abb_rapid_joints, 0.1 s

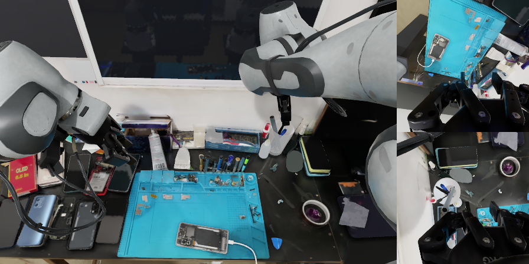R joints -4 -3 11 -124 -19 115 -67, 511 -312 270, -3 -31 -95, -99 11 0, 40. L joints -18 -44 0 -160 -26 129 69, 339 127 305, 15 -41 -90, 94 33 0, 50. Camera -51 -39 827, 66 -1 -75, 1 -100 2
T_ROB_R: MoveAbsJ [-4.2,-3.3,11.1,-123.8,-19.4,115.4,-67.0], vmax, fine, tool0;
T_ROB_R: g_MoveTo 40.3;
T_ROB_L: MoveAbsJ [-17.8,-43.8,0.4,-159.5,-26.1,128.7,68.7], vmax, fine, tool0;
T_ROB_L: g_MoveTo 50.4;

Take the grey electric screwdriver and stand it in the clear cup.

Stop;
